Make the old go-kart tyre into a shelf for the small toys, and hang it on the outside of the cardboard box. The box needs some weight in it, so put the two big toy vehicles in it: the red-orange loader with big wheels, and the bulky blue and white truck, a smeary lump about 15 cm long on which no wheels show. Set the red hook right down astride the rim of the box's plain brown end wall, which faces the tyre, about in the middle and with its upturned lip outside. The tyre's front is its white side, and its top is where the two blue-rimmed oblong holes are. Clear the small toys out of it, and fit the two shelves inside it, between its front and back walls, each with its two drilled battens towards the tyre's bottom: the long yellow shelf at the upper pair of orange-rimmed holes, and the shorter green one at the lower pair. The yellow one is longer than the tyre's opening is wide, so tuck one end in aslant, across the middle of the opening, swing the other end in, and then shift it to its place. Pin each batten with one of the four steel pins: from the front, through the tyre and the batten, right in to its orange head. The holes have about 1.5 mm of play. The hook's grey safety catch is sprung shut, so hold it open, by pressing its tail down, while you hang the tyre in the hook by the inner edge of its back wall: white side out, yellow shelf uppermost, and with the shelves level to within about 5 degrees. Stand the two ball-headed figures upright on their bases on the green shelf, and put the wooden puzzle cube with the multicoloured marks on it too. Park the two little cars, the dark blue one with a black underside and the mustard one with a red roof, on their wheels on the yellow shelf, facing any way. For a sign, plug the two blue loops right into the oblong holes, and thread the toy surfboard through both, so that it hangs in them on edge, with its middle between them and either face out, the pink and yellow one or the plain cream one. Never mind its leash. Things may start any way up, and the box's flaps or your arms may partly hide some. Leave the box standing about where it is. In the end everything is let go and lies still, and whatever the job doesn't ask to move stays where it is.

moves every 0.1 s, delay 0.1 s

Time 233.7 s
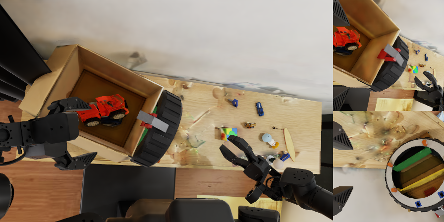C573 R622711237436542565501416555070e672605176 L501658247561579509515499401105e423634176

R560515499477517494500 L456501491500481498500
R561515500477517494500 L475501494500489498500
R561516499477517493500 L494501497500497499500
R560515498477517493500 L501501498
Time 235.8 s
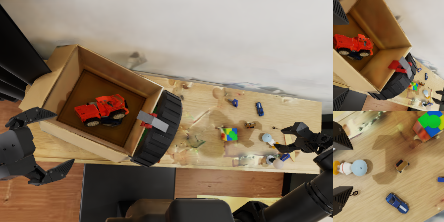C573 R705731237497600502558500581070e650609221 L486658244559577523537500407108e427636156

R499524499498501502500
R499523500498500501500
R500529501498500501500
R497529500e512517501
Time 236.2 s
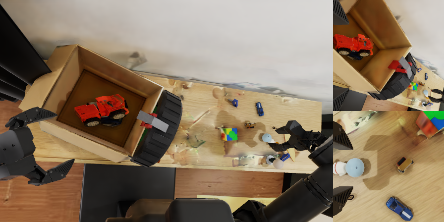C573 R706740237496600500559503581070e654615223 L486658244559577523537500407108e427636156

R498521499e510511498
R498515501
R499514500
R499509499499499500460
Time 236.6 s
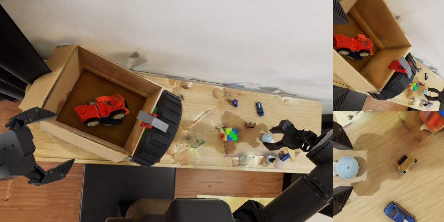C573 R705750237494600498559505580070e657621224 L486658244559577523537500407108e427636156

R499503499500499500460
R500500500500500500460
R500500500500500501460
R500500500500500500460
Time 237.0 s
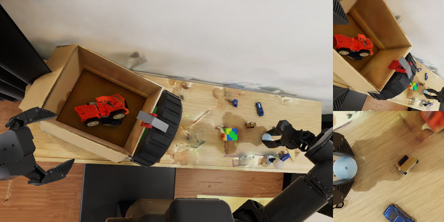C573 R705752237494600498559505581044e658622224 L486658244559577523537500407108e427636156

R499500500500500500460
R499485500
R500470500
R502462503
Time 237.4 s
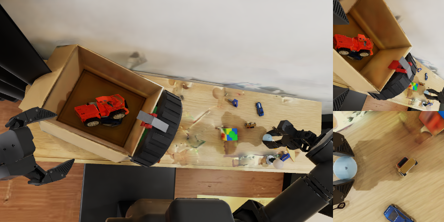C573 R705748236494600497559506581044e657620223 L486658244559577523537500407108e427636156

R501462502
R500477501e496482490
R500492501e501491493
hold
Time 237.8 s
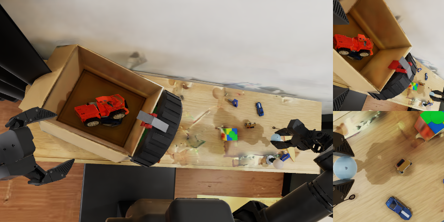C573 R705737237494600498559505581044e654612220 L486658244559577523537500407108e427636156

hold
hold
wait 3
R491495500503501503490
R483490501506501506490
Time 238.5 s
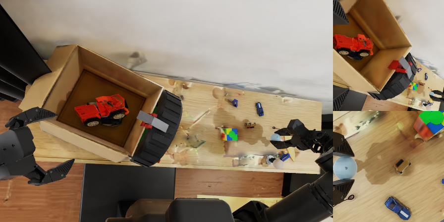C573 R704737237493600498559505581044e655611219 L486658244559577523537500407108e427636156

R473483501510502509490
R465479502513503511490
R452474502516504515490
R442471503519505518490e511476453
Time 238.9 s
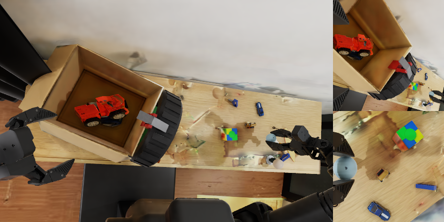C573 R691730238479597514560502580044e657604210 L486658244559577523537500407108e427636156

R437472503520505518490e512480451
R435473505520505518490
R434476505518504517490
R435480503517504517490
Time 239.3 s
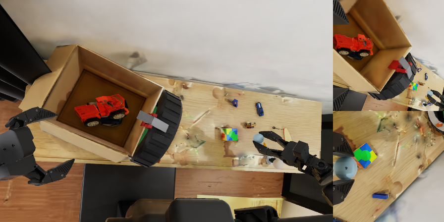C573 R668720239460584537564497577044e661598195 L486658244559577523537500407108e427636156

R434483503516504516490e521508462
R434486503516504516490e525516461
R431487505516504515490
R431491504515504515490
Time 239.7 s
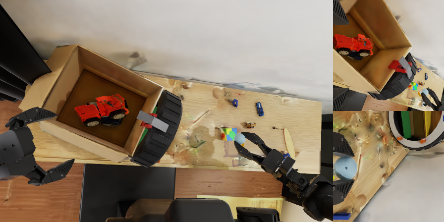C573 R637714240445559559569494572044e670604180 L486658244559577523537500407108e427636156

R430493503514503515490
R430495503513503515490
R430495503513503514490
R430495503514502515490
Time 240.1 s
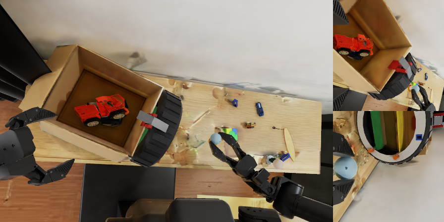C573 R613712240439538570573493568044e681620172 L486658244559577523537500407108e427636156

R438495502513502514490
R446497502511503513490
R453498502510502512490
R457498502510502511490
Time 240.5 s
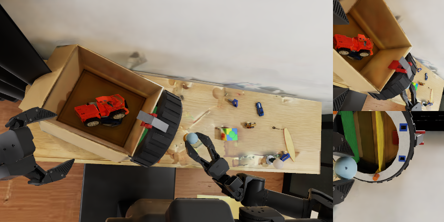C573 R587711241437512577577494564044e688654171 L486658244559577523537500407108e427636156

R474500501509502510490
R489500500508502509490
R497503500505502506490
R498503500503501504490
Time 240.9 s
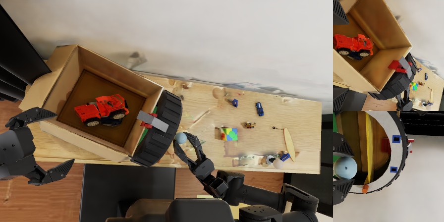C573 R575709242439491578579497561044e683679171 L486658244559577523537500407108e427636156

R499502500502501503490
hold
hold
hold
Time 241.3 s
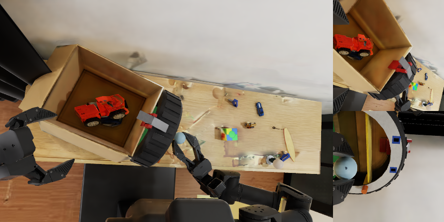C573 R575710242440487579579498561044e681683171 L486658244559577523537500407108e427636156

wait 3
R494500507
R489499514
R487497518
R486497518
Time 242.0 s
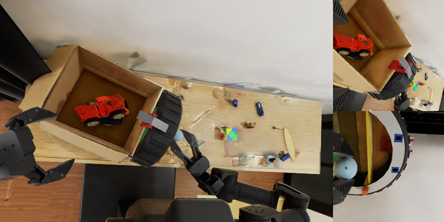C573 R573711244440487579580498560044e680685171 L486658244559577523537500407108e427636156

R486497517
R487497517
R487498518
R487498518
